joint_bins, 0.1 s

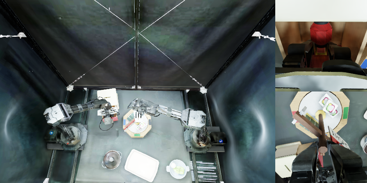R joints -15 21 -29 1 96 167, 116 -13 237, 0 1 -100, -100 2 0, 15. L joints 36 5 34 -11 55 121, 157 204 56, -17 -3 -98, 19 -98 -1, 23. Camera -206 -10 1247, 44 0 -90, 2 -100 1

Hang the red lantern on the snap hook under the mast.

128 128 128 128 128 128 0 129 123 123 129 138 126 46
